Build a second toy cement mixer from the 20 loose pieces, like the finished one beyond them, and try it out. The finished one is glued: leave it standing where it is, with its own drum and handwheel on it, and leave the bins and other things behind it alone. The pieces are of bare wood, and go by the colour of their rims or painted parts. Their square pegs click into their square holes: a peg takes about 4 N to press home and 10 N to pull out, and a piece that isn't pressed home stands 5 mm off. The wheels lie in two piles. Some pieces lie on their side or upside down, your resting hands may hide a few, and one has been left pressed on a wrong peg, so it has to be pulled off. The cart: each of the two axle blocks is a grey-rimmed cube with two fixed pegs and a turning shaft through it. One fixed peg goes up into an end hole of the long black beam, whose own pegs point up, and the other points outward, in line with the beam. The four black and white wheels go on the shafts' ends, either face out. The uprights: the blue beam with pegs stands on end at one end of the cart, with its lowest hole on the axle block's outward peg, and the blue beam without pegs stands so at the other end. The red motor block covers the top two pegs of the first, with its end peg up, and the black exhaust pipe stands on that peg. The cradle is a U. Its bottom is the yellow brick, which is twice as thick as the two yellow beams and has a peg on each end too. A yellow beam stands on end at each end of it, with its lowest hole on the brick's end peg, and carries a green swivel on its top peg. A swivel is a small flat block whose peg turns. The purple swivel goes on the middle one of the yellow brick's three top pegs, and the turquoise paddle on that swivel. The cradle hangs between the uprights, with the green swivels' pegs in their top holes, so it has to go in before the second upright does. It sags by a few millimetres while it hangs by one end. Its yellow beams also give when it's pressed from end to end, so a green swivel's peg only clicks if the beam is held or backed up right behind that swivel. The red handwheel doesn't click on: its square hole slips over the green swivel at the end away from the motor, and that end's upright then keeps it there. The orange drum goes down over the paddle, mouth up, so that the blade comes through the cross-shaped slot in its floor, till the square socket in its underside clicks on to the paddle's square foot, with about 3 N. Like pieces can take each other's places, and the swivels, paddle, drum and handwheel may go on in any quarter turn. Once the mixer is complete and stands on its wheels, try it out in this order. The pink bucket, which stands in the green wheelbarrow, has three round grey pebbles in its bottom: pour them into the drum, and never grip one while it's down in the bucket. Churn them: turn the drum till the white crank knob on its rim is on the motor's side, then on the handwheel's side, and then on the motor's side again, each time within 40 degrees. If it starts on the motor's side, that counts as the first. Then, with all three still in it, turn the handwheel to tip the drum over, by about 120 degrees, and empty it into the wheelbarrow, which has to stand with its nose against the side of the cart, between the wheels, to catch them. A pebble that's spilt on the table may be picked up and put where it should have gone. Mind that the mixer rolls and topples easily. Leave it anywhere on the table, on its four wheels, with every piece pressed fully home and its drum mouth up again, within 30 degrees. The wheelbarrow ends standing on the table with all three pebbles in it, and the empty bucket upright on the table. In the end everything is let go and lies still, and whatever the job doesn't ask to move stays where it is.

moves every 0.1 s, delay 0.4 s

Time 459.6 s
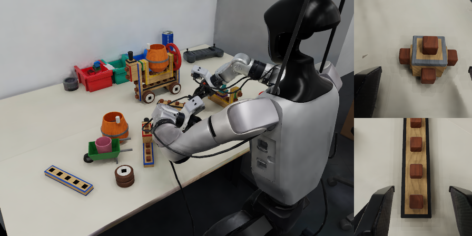C535 R511644494431569522526495596046e583609463 L525648446582552524531495405071e498615387

R491517505 L512510502
R495511504 L509507501
R499506502 L506504500
R501502501 L504502499
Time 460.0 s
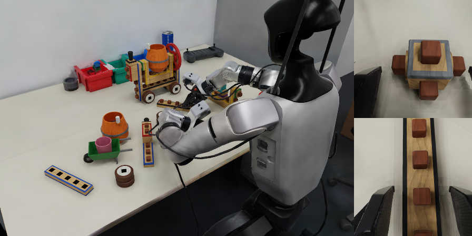C535 R504651495431569523528495596046e574609460 L530652447582552523530496405072e500617389

L504501499
L504501499
L504501499
L504501499
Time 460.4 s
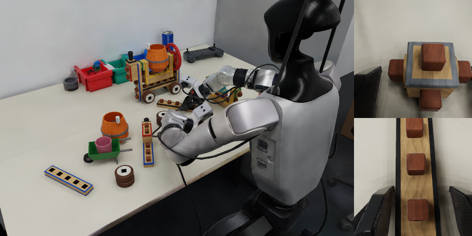C535 R503654497432569524529495596046e571608458 L531654447582552523530496405072e501618389

L504501499
L504501499
L504501499
L503500499
hold
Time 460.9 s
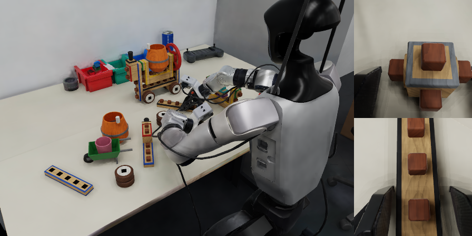C535 R503654497432569524528494596046e571608458 L531654448582553524530496405072e501618389

hold
hold
hold
R500500500500500500460 L500500500500500500460
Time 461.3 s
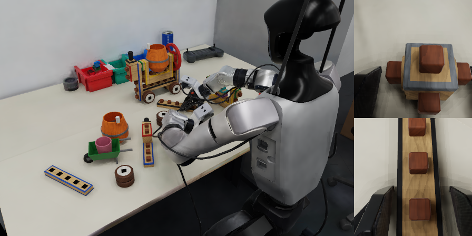C535 R503654496432569524528494596046e571608458 L531654447582552523529496405072e501618389

R500500500500500500460 L500500500500500500460
R500500500501500500468 L500500500500500500460
R500500501501500500469 L500500500500500500460
R500500501500500500469 L500500500500500500460
